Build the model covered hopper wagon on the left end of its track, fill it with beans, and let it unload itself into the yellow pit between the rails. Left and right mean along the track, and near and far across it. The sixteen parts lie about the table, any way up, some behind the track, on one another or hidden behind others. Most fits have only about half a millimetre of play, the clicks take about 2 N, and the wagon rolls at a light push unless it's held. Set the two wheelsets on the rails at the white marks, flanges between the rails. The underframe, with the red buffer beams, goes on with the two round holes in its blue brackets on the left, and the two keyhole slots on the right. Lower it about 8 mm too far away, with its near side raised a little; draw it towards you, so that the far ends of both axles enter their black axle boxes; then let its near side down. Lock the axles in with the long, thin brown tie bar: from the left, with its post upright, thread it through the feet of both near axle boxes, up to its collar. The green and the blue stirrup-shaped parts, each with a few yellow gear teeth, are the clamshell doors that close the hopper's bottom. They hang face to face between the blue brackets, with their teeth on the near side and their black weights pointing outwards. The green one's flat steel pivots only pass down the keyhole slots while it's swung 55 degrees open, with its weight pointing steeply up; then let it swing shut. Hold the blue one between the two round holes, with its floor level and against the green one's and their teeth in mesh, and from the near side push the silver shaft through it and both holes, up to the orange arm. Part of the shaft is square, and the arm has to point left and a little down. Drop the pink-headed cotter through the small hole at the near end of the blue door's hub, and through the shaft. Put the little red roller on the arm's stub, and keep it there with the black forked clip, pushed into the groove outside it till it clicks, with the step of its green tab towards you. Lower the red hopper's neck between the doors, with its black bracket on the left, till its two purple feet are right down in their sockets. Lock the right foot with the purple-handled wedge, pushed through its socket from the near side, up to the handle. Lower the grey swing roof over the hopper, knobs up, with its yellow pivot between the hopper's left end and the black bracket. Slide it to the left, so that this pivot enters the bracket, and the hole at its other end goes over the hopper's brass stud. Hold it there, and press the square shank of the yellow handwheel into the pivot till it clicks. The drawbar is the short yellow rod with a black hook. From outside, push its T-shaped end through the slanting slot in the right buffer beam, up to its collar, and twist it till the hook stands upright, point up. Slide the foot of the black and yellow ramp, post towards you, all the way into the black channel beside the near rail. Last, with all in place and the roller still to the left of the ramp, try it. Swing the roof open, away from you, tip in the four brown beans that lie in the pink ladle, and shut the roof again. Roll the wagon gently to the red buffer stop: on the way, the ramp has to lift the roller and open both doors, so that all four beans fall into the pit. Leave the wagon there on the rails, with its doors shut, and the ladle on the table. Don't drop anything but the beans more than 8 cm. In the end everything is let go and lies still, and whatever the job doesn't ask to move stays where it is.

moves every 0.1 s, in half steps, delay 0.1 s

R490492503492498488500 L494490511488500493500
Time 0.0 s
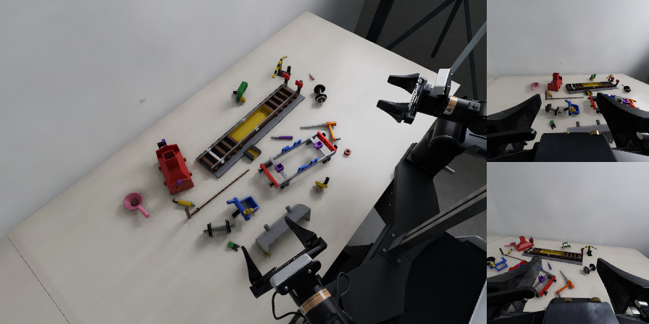C559 R591639394413511548548503588100 L510643297448516584584489554100

R479482504483496476500 L491480521474500484500
R468480508476496466500 L485474532465502480500
R463482511476498463500 L483472537465502480500
R459494513476498460500 L481482543463502478500
R455502515476498460500 L478490547462502477500
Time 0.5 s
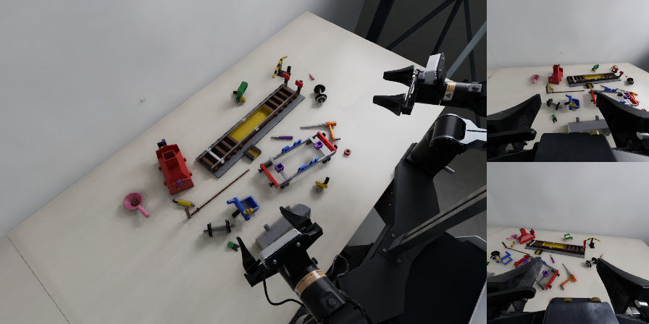C559 R585636395417536542548506588100 L507640302451540578582491556100

R449508516477498458500 L477500551462500477500
R446512516477500458500 L475506554460500476500
R443520516477500458500 L472514554462500477500
R442524518478500457500 L471518556461500479500
R439534518479500455500 L471528559461500479500
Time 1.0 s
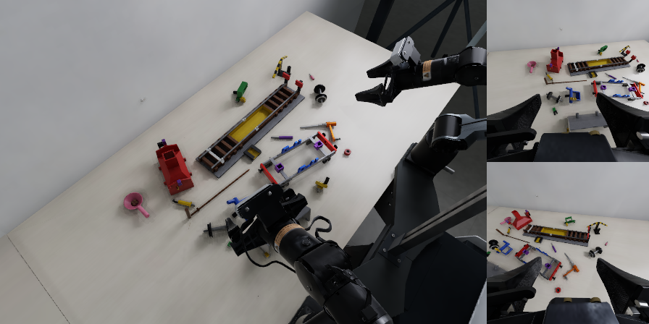C559 R574639399431564533549507587100 L501641312460568562581495558100

R438540517479500455500 L470534560460498476500
R440546514481500459500 L472540557463498478500
R449546513483502463500 L476542550467500481500
R458542510487502469500 L480536541473500486500
R465536508489502476500 L487530533478500490500
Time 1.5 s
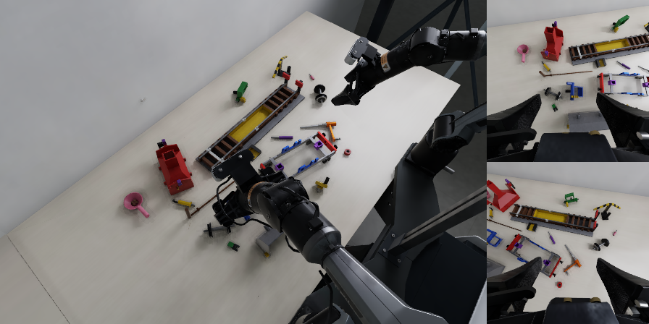C559 R562649402453585523551504586100 L495650323472587541580498559100

R472530506492500481500 L490524525482500491500
R478526505495500483500 L491520521485500493500
R482522503496500486500 L492516517489500494500
R485520503496502489500 L493514515491500495500
R486518504496502489500 L494512513493500497500
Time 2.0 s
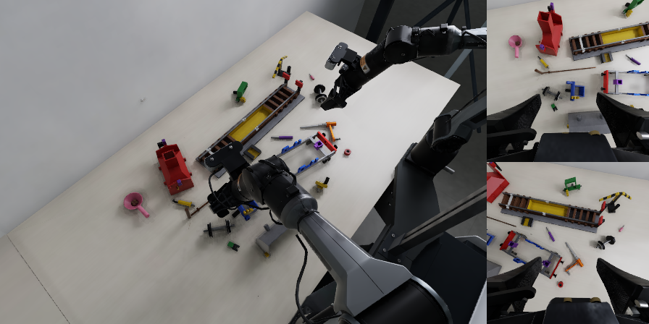C559 R558654402462590520551503586100 L493655327476592532580500559100

R486516504496500489500 L494512513493500497500
R486516504497500490500 L494512513493500497500
R489514504497500490500 L496508512493500497500
R493510502498500493500 L498504509
R496504502 L499500507
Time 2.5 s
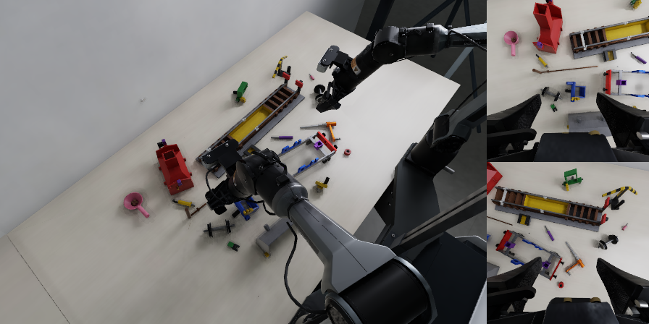C559 R556656403466592518552502586100 L492657329479594528580501560100

L501498506
R497502500 L501498506
R497504500 L499498504
L499498504
hold
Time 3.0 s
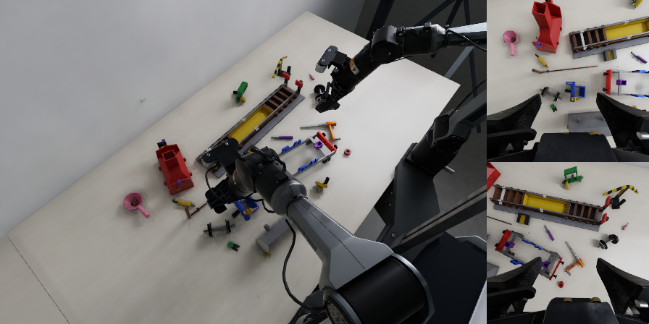C559 R556657403468593517552502586100 L492657329479594527580501559100

hold
hold
hold
hold
L497510495501486498460
L492518491501472498460
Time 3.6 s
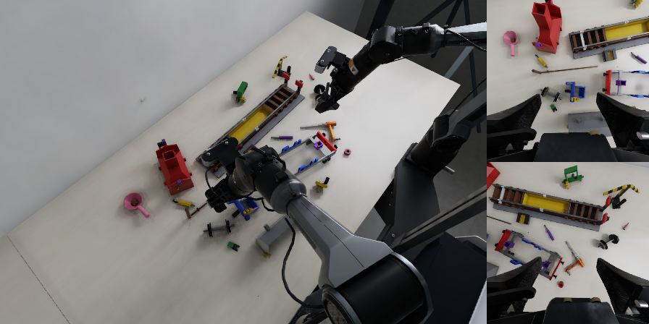C559 R556657403468593517551502586100 L492657329479594527580501561086

L490526487501460496470
L490532484499458494490
L491534483499456494500
L491534483499456494500
L492534481499456494500
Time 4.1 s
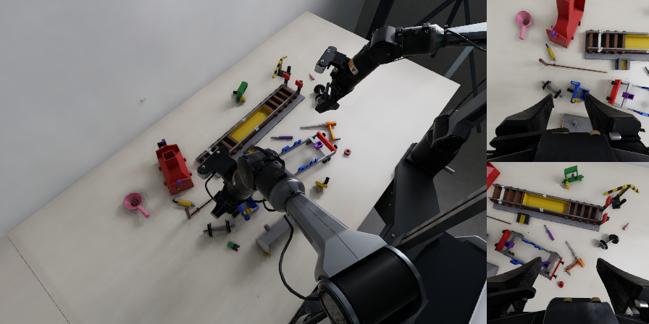C559 R556657403468593517551502586100 L490662326474595518558500581057

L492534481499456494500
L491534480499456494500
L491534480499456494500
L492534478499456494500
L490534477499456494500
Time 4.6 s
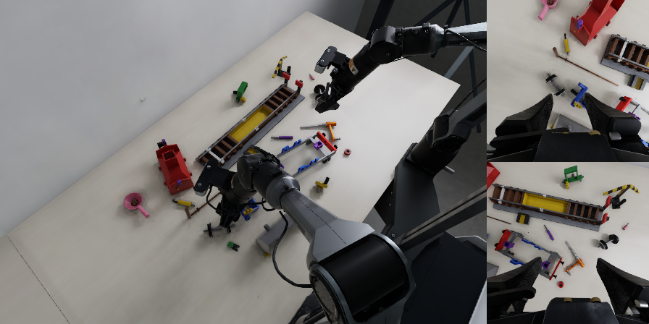C559 R556657403468593517551502586100 L488668323473596510531499595057

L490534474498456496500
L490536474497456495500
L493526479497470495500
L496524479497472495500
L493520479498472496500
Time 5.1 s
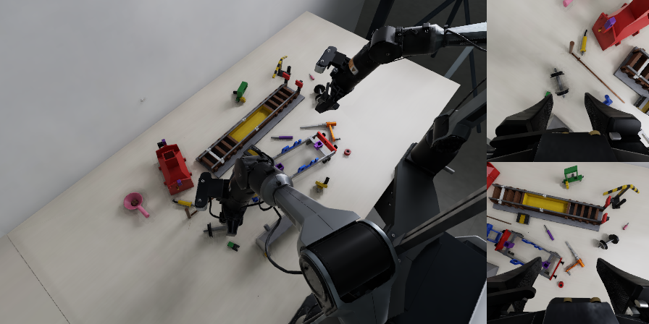C559 R556657403468593517551502586100 L487673321474596503508499600057

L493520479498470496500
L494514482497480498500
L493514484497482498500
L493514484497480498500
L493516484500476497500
